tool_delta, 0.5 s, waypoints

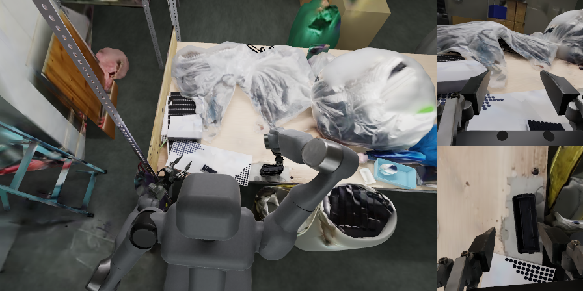R 346 1154 521, 25 96 12, 9 10 -99, 55. L -148 1174 520, 57 -1 82, 81 -12 -57, 62. Camera 1342, 2 89 46, 100 -2 0

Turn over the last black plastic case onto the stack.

R515490496500500500501 L500500500500500500501
